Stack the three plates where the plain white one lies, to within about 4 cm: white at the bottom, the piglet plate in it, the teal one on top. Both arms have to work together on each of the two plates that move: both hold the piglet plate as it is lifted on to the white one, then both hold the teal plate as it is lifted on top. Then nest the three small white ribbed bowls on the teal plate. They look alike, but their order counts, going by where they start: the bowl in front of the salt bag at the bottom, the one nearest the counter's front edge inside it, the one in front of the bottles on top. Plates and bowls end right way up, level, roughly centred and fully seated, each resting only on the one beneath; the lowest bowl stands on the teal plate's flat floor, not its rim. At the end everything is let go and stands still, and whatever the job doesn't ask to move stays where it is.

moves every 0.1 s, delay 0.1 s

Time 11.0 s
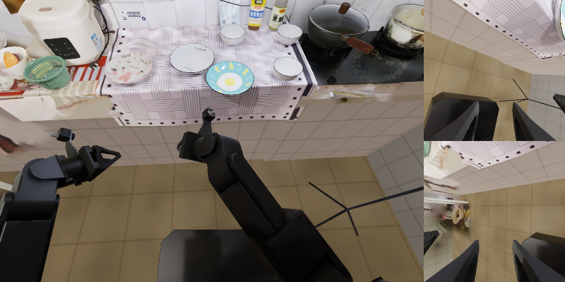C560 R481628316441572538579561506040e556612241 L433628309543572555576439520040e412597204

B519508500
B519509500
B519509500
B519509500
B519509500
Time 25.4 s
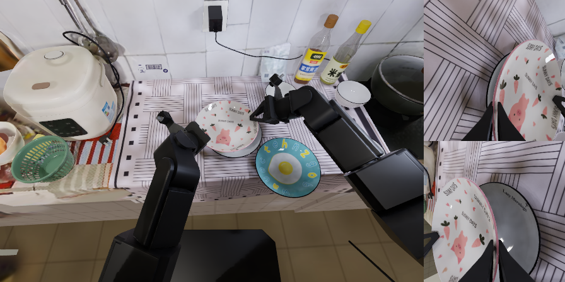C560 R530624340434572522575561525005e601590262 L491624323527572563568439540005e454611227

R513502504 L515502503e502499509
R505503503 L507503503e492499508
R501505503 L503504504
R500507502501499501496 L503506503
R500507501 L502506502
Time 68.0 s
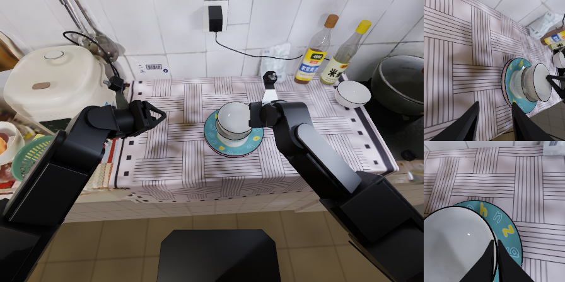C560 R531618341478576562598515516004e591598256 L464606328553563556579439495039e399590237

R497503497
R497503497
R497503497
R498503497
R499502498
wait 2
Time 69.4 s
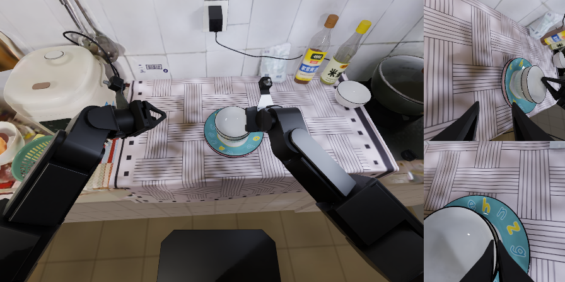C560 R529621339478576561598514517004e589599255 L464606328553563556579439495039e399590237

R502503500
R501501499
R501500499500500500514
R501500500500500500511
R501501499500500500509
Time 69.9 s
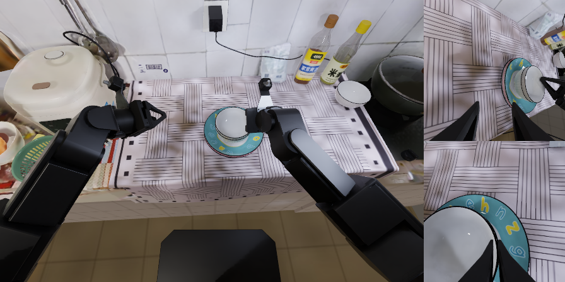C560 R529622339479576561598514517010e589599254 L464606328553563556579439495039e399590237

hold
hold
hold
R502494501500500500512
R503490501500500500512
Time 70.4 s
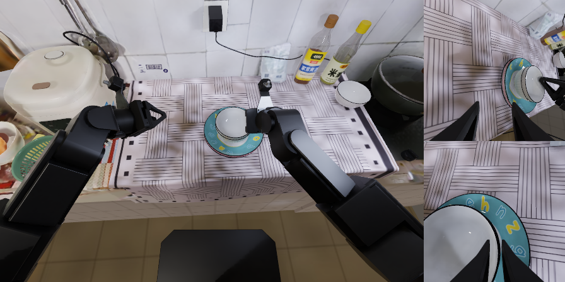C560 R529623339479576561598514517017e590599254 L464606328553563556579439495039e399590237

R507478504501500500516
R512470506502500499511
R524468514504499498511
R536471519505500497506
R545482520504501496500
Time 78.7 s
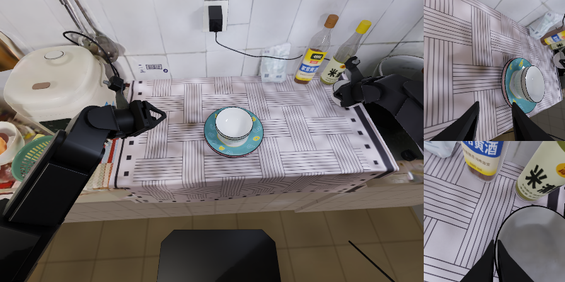C560 R609627370490578562593485534004e621568266 L464606328553563556579439495039e399590237

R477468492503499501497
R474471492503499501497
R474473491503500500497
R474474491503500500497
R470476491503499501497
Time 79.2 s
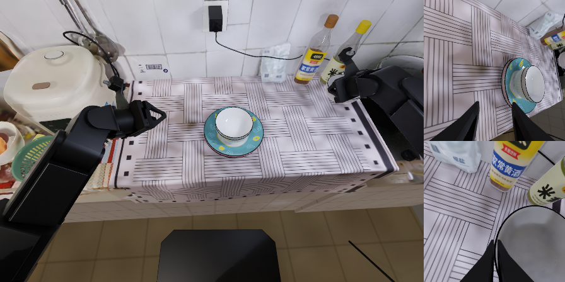C560 R596617365491578562593484534004e622571260 L464606328553563556579439495039e399590237

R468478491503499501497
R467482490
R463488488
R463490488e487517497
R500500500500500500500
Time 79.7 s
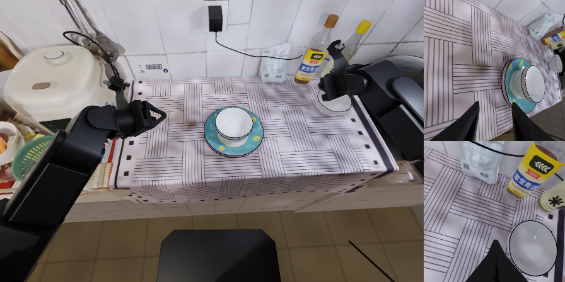C560 R582609360491576564593483533000e620575258 L464606328553563556579439495039e399590237

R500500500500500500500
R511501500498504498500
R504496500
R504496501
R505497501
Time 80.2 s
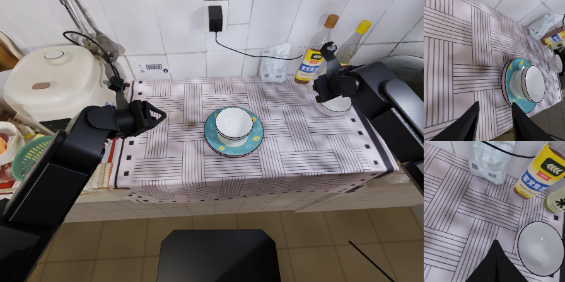C560 R579609359491577563592483535000e618577258 L464606328553563556579439495039e399590237

R505497501
R513498501501501500540
R521500501501501501540
R530508501500502501531
R536519500499503500511
R532526497497503500500
R528524496497504499500
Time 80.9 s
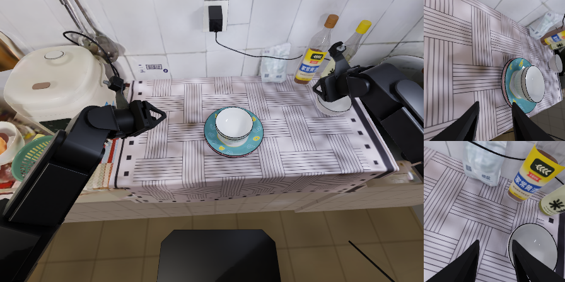C560 R585611360488574566592483536039e621575257 L464606328553563556579439495039e399590237

R524518497498503500500
R518512497
R520511497498503499500
R518509498
R518510498
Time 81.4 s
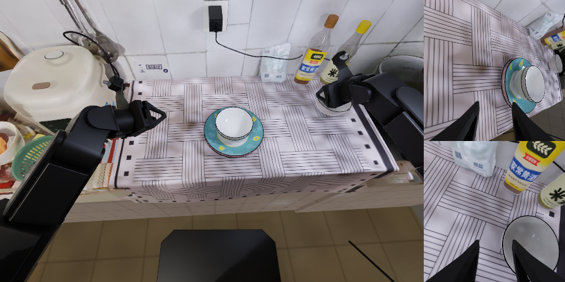C560 R590616360488575565592484535039e621575255 L464606328553563556579439495039e399590237

R518510497
R518510497
R518510497
R518509497499502500500
R515507497
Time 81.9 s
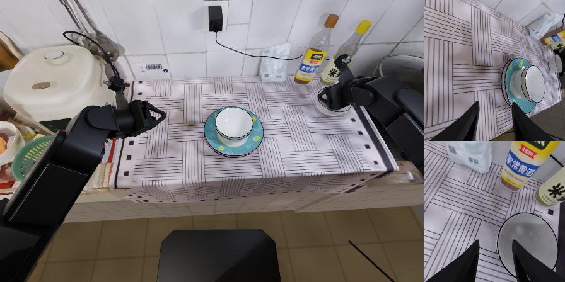C560 R592619361488575566592484535039e622575255 L464606328553563556579439495039e399590237

R514506496498503500500
R511504497
R510504497
R510504497
R510504497
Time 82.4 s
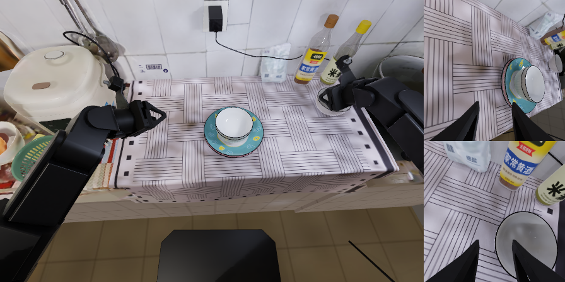C560 R593619360488575566592484535039e622574255 L464606328553563556579439495039e399590237

R509503498
R505501499
R502500500
hold
hold
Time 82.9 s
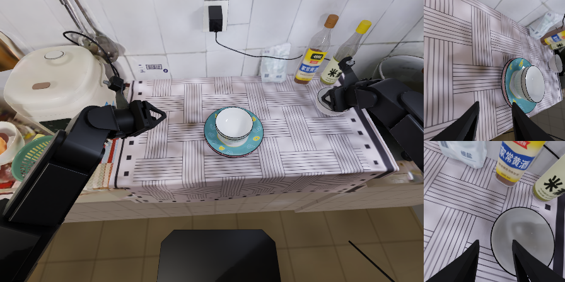C560 R596620360489575565593484534039e623574254 L464606328553563556579439495039e399590237

R500510499
R500519498500499499500
R499525496
R496519496
R491515501
R488514505
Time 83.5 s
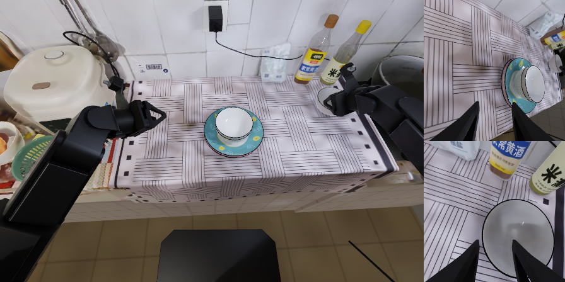C560 R600625359491575566593483532039e622575253 L464606328553563556579439495039e399590237

R486513507
R487508509
R488504511
R488504511
R487506509
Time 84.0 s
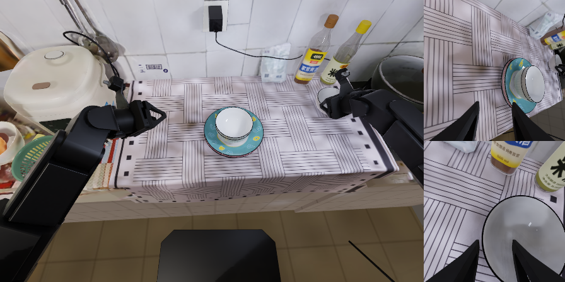C560 R599630361491576565593483532039e621576255 L464606328553563556579439495039e399590237

R486504509
R488501507
R488498506
R488498505
R488498506
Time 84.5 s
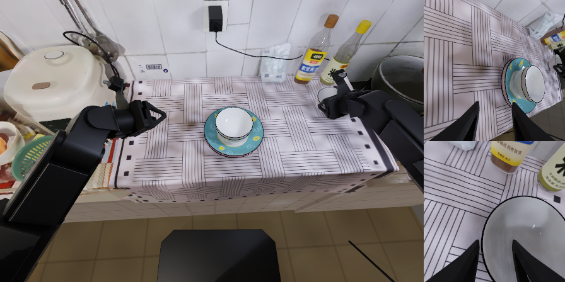C560 R599632362491576564593484532039e619576257 L464606328553563556579439495039e399590237

R488498506
R490498504
R495500502
R498500501
R498499501
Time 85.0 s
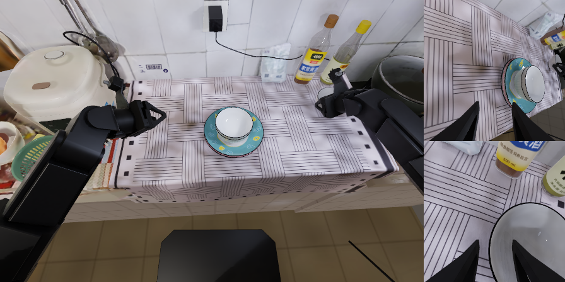C560 R597632363490576565593484533039e619577258 L464606328553563556579439495039e399590237

hold
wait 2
R497500499500500500487
R496500498500500500487
R496501498500500500467
R496500498500499500475
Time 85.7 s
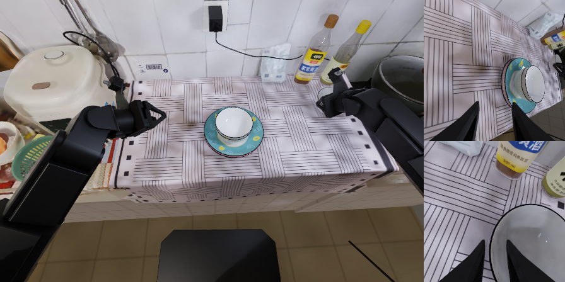C560 R596632363490575565593483533019e618577258 L464606328553563556579439495039e399590237

R496501498499499501489
R497500498
R498500498
R498500498
R497494498
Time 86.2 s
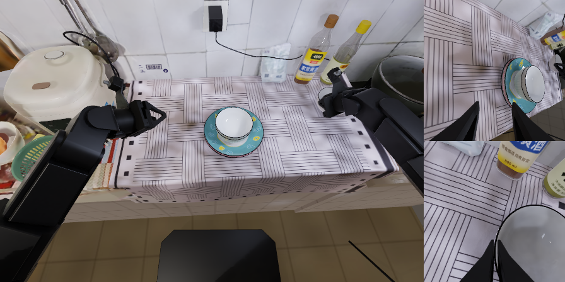C560 R596632363490576565593483533004e618577258 L464606328553563556579439495039e399590237

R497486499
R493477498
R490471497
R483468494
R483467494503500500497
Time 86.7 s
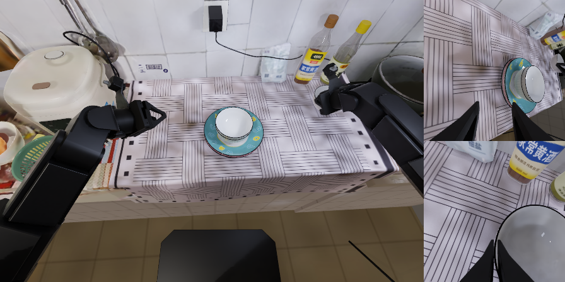C560 R589626361489578562593485535004e618577258 L464606328553563556579439495039e399590237

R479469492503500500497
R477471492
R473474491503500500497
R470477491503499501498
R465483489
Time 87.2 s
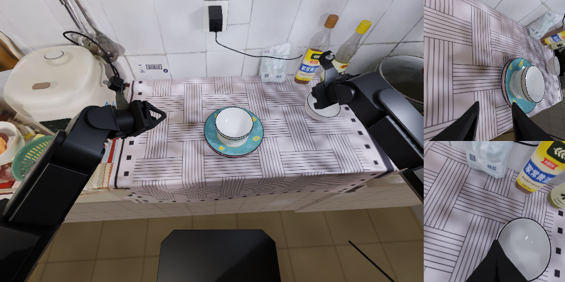C560 R578614357491576564593483534000e617579256 L464606328553563556579439495039e399590237

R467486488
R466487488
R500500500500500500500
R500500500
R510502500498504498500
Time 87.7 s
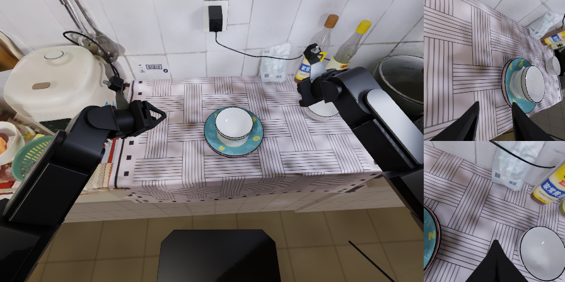C560 R565608354488575565592485535000e613582258 L464606328553563556579439495039e399590237

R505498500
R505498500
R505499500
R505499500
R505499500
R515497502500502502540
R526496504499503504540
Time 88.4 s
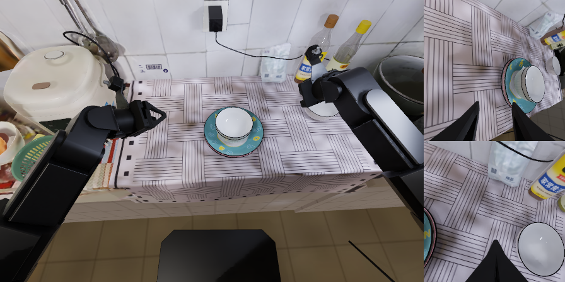C560 R566608354489576564593485534004e613582257 L464606328553563556579439495039e399590237

R540501506498505505531
R548507507498507505511
R547514506497507505500
R545518504496507505500
R545522502495507505500
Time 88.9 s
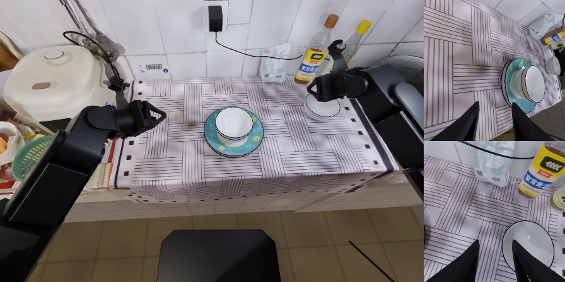C560 R579608357483575565595495530039e618579255 L464606328553563556579439495039e399590237

R545521502496507506500
R547521502496507505500
R546522502496507505500
R544519502496507505500
R539514503497506504500
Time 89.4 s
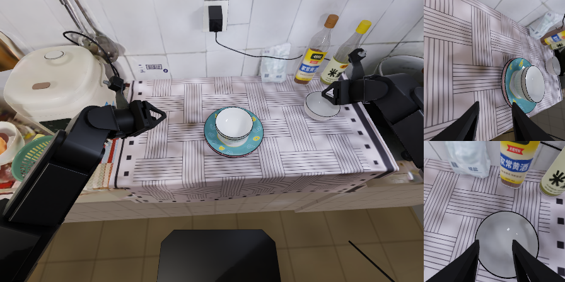C560 R594616359479575562597507524039e621576253 L464606328553563556579439495039e399590237

R535508504498505503500
R525501505499504502500
R523498505500504501500
R520499504500503502500
R522499503500504502500
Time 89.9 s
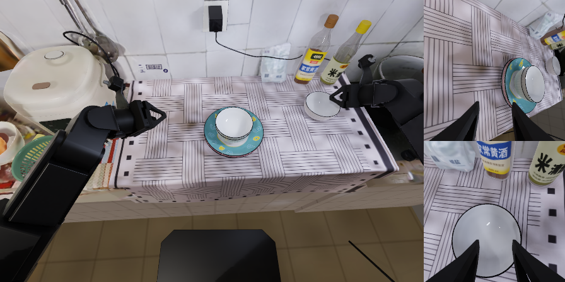C560 R602621360477576561597512521039e622575253 L464606328553563556579439495039e399590237

R522498503500504501500
R519498503500503501500
R518498504500503501500
R519498503500503501500
R518498503500503501500
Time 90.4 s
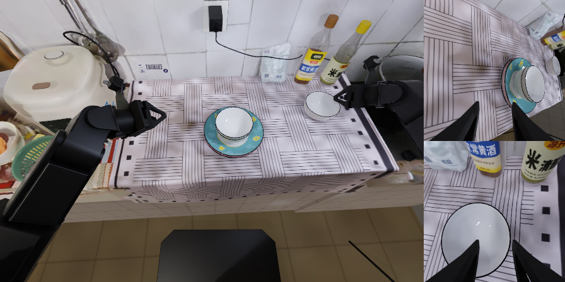C560 R607622360477576561597514520039e623574254 L464606328553563556579439495039e399590237

R515497502500503501500
R512496502500503501500
R510495502
R510495502
R510495502
R510495502
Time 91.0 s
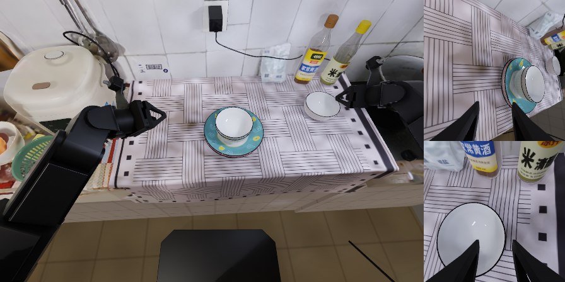C560 R609622361477576561597515519039e623573254 L464606328553563556579439495039e399590237

R508496502
R504498501
hold
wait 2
R501510500
R502518501
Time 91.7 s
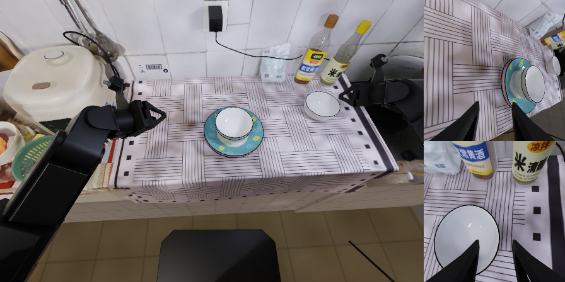C560 R611621361478575562597515517039e623573255 L464606328553563556579439495039e399590237

R500522500498499500500
R495518503
R489516506
R485515507
R485515505
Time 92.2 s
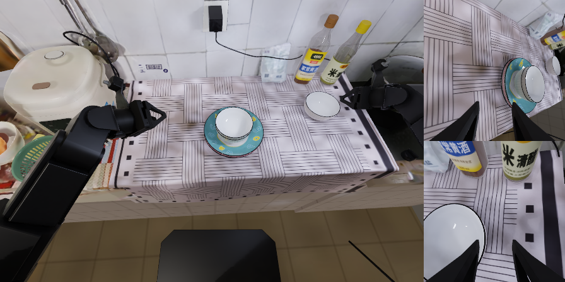C560 R615626363479575562598515516039e623573257 L464606328553563556579439495039e399590237

R487513504
R487513504
R486512505
R486511504
R487509502
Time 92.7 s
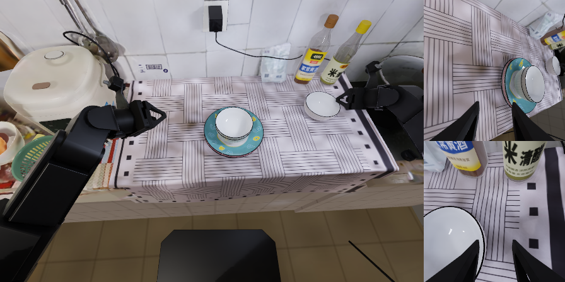C560 R614630365479575562598515515039e621573260 L464606328553563556579439495039e399590237

R488507501
R488506501
R487506501
R487506501
R489505501
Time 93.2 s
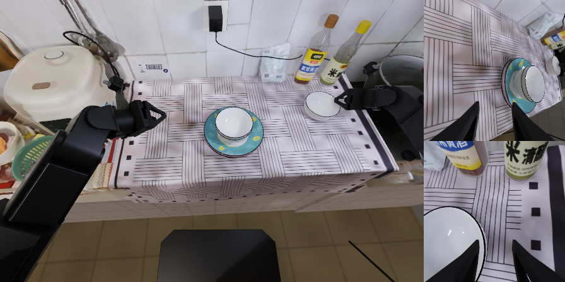C560 R613631365478576561598515516039e620573261 L464606328553563556579439495039e399590237

R495502500
hold
hold
hold
R498501500500500500487
R496501499500500500487
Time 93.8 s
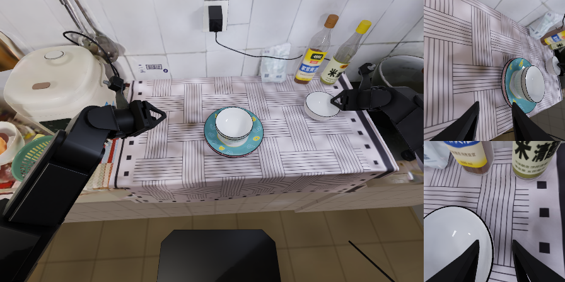C560 R611632365477576561597515517037e619574261 L464606328553563556579439495039e399590237

R496501499500500500467
R495501499500499501475
R495502499500499501489
R496502499
R496502499
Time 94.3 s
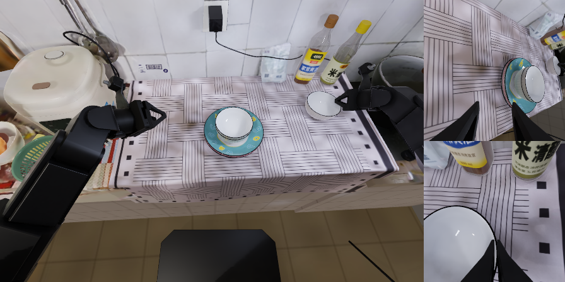C560 R611632365478576561597515517003e619574261 L464606328553563556579439495039e399590237

R496502499
R497502499
R497501499
R497501500
R497501500
R498501499
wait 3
